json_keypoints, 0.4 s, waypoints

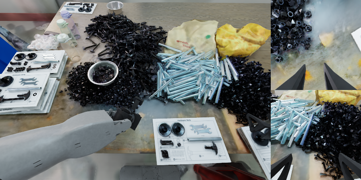R 443 -447 157, 92 -1 -39, -2 -100 -1, 89. L 464 136 70, 26 -15 -95, -52 -85 0, 34. Camera 324 124 640, 47 -1 -88, -1 -100 1
{"right": {"points": [333.2, -445.2, 204.6, 444.5, -392.3, 157.9, 442.4, -501.3, 156.7]}, "left": {"points": [432.6, 154.7, 184.1, 449.9, 113.1, 69.6, 478.0, 159.3, 69.8]}}

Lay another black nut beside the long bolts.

{"right": {"points": [333.2, -445.3, 204.6, 444.5, -392.3, 157.9, 442.4, -501.4, 156.7]}, "left": {"points": [468.1, 224.2, 170.1, 493.1, 186.2, 55.7, 511.2, 238.1, 55.6]}}
